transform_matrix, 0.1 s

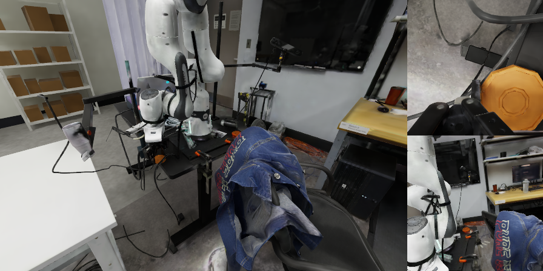R 286 53 12, -3 -16 -99, -94 -33 8, 60. Camera 512 746 529, -51 -70 -49, -81 59 0
matrix: 0.342 -0.939 -0.030 0.286 -0.929 -0.333 -0.162 0.053 0.142 0.083 -0.986 0.012; gripper: 0.060

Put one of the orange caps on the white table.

matrix: 0.347 -0.937 -0.028 0.287 -0.927 -0.339 -0.161 0.044 0.141 0.082 -0.987 0.029; gripper: 0.021
